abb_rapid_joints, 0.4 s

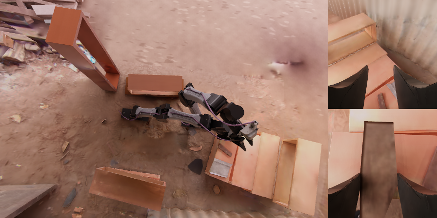R joints 84 138 137 -31 3 2, 80 417 189, 14 84 -52, 99 -17 0, 54. L joints 52 55 99 -48 8 0, 164 405 495, 72 70 -6, 70 -72 1, 39. Camera 244 23 1340, -23 -3 -97, -14 99 0
T_ROB_R: MoveAbsJ [83.5,138.0,137.1,-30.6,2.7,2.0], vmax, fine, tool0;
T_ROB_R: g_MoveTo 54.1;
T_ROB_L: MoveAbsJ [52.0,54.6,99.5,-48.3,7.6,-0.1], vmax, fine, tool0;
T_ROB_L: g_MoveTo 38.5;

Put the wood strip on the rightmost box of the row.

T_ROB_R: MoveAbsJ [83.4,138.8,136.5,-30.6,3.2,1.9], vmax, fine, tool0;
T_ROB_R: g_MoveTo 12.8;
T_ROB_L: g_MoveTo 38.3;
